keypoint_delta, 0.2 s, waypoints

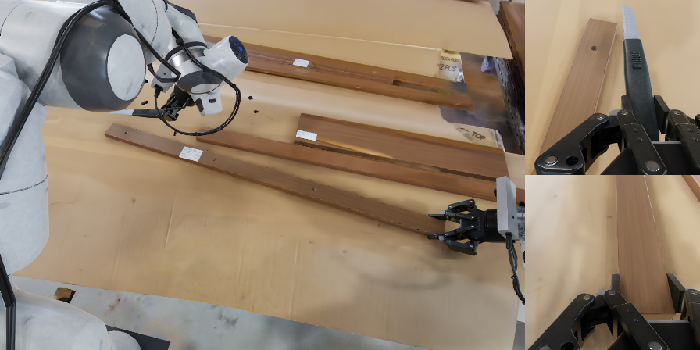R 423 750 378, -77 58 28, 34 0 94, 49. L -286 698 720, -69 71 13, 15 -4 99, 27. Camera 765, 0 82 58, 100 0 0

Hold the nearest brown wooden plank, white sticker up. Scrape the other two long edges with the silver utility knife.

R500500500514501538487500462 L482450523512523427535523481
